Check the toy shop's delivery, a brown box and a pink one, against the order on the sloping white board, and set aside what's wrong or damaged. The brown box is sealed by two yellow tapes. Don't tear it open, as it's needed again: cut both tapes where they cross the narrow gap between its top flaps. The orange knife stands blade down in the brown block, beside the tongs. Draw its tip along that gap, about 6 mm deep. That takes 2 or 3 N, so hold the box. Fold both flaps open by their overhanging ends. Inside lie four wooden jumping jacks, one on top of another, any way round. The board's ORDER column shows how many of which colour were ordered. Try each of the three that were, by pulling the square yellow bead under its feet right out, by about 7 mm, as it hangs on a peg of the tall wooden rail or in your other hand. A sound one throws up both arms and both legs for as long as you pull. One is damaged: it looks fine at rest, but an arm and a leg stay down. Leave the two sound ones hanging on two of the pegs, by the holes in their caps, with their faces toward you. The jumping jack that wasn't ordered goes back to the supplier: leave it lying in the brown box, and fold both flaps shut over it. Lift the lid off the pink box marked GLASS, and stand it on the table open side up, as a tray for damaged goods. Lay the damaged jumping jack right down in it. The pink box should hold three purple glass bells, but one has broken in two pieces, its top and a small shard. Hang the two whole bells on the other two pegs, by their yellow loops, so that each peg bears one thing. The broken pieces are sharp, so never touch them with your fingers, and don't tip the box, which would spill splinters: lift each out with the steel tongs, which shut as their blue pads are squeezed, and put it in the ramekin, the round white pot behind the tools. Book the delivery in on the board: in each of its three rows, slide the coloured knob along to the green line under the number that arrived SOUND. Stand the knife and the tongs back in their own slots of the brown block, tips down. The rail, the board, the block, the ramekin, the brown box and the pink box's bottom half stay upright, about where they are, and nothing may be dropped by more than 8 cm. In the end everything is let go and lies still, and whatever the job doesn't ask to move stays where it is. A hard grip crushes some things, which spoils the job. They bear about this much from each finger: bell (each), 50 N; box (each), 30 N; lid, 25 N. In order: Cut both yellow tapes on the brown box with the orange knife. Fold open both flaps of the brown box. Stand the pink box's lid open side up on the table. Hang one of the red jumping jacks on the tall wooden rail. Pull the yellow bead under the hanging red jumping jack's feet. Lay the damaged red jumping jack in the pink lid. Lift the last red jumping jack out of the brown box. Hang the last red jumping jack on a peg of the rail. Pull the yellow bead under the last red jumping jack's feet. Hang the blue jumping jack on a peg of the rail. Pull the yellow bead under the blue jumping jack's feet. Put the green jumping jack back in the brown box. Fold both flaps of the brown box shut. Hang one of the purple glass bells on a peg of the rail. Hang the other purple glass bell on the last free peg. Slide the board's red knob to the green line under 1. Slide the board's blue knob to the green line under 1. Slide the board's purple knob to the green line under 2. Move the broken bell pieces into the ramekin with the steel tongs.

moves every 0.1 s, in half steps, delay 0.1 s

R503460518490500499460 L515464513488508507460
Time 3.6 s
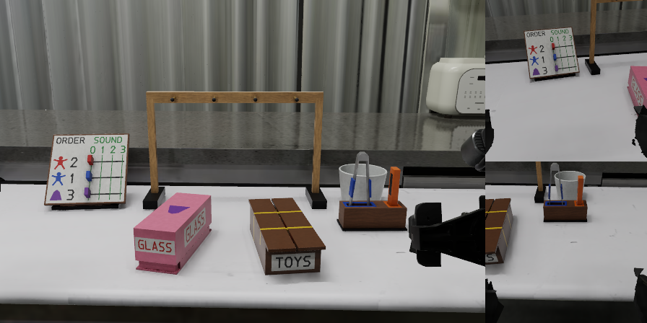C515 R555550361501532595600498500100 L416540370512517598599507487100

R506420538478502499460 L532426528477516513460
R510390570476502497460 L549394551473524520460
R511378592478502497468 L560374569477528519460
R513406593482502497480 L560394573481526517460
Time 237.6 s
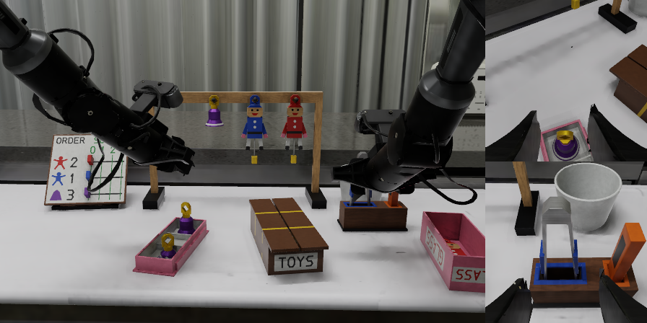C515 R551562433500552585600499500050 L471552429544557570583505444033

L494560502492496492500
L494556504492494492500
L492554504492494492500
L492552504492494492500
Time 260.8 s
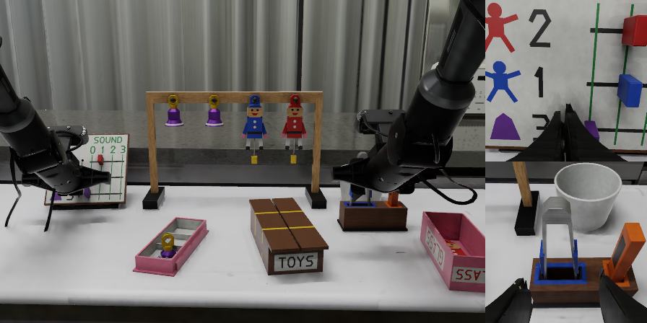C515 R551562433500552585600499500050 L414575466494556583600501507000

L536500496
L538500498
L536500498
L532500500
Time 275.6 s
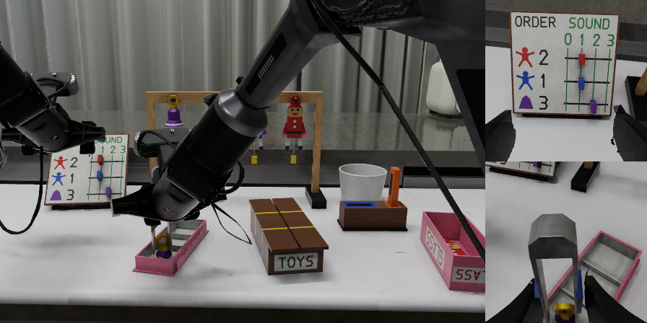C515 R466566412466554578592500540030 L420548445493549587600500508069

R517494511504508500500
R515496509504506500500
R510496507
R508498504
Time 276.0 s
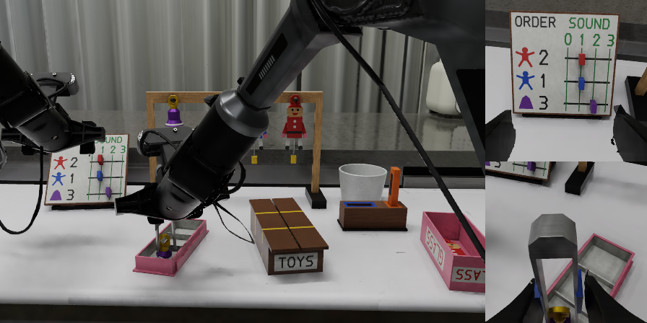C515 R467565413468552579593499538030 L420548445493549587600500508069

R504498502
hold
hold
hold
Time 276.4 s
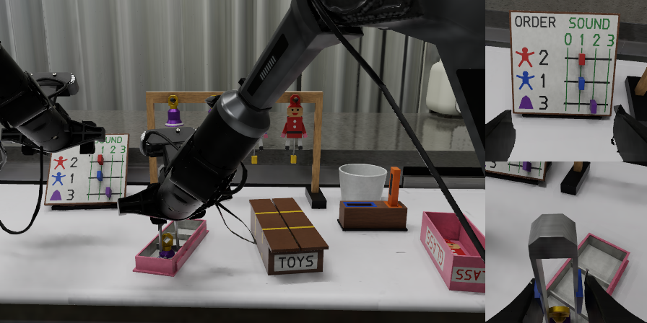C515 R468565413469552579593499537030 L420548445493549587600500508069

hold
hold
hold
R498498500500500500495
R498498500500500500495
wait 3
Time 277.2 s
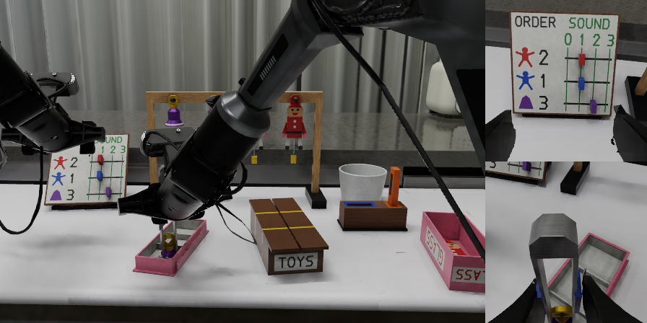C515 R468565413469552579593499537027 L420548445493549587600500508069

hold
hold
hold
hold
hold
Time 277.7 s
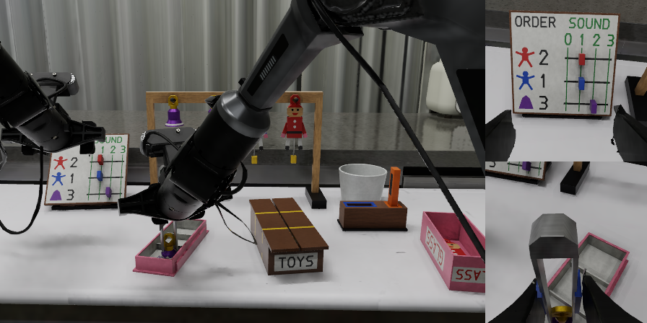C515 R468566413469552579593499537027 L420548445493549587600500508069

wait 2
R498480500
R498462498
R498442498502498502500
R498432496502498504500
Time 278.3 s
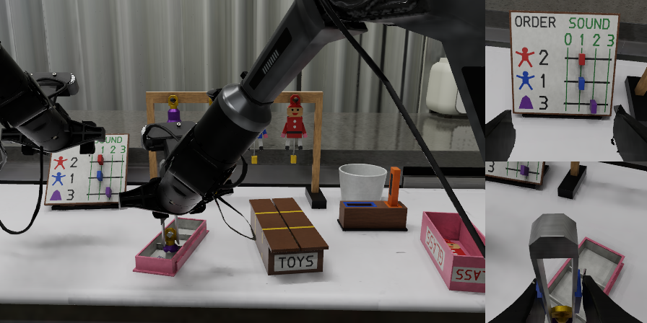C515 R469562414470552580594499535027 L420548445493549587600500508069

R514414503507500512500
R529398510509504516500
R551422521505504516500
R568456528501504510500
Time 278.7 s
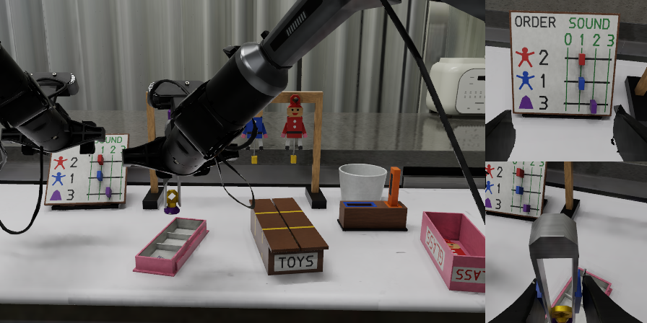C515 R472546416469545584594503533027 L420548445493549587600500508069

R576488532494504506500
R547504517494500502500
R545510518492496500500
R553514521490496501500
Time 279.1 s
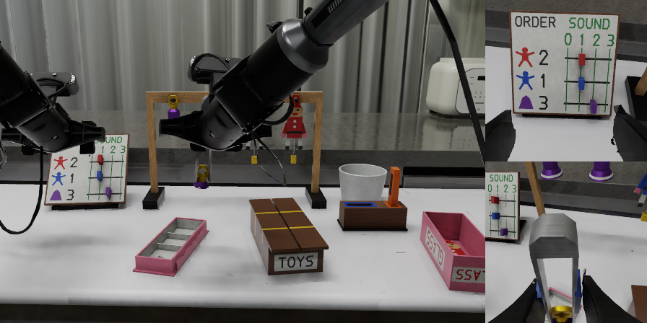C515 R483540421472543586596508528027 L420548445493549587600500508069

R568516528488496503500
R549516521490496503500
R549516519488498503500
R555516521486498503500
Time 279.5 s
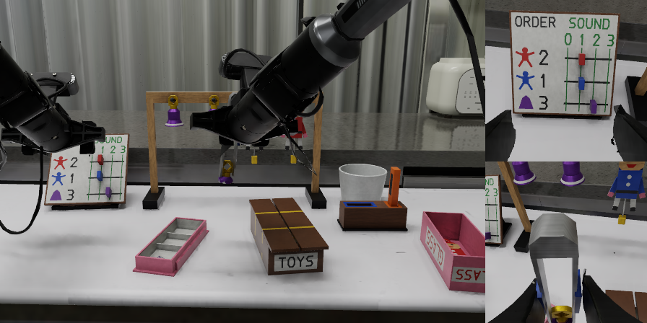C515 R493540426471544585596510527027 L420548445493549587600500508069

R570516528484500503500
R553514521488500501500
R551514521488502501500
R558508527488502501500
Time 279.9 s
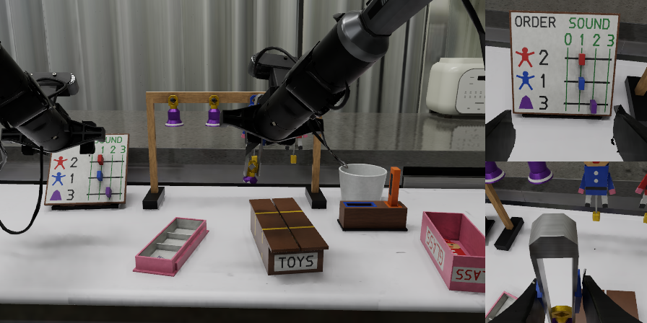C515 R504541431472549582596512526027 L420548445493549587600500508069

R570506534486504503500
R553506525488504503500
R551508525488504503500
R556510529486506501500
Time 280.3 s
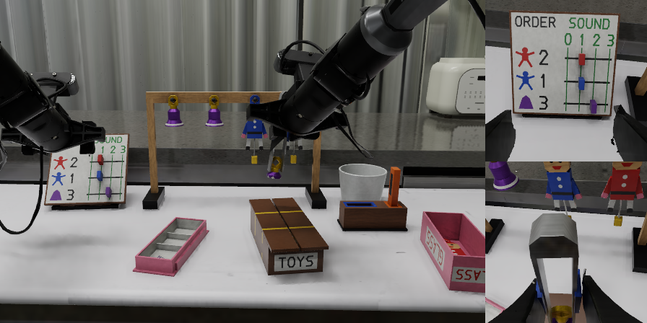C515 R514540435474552581597513523027 L420548445493549587600500508069

R570510534484508501500
R551516525486506501500
R552518527484508499500
R558518533484508497500
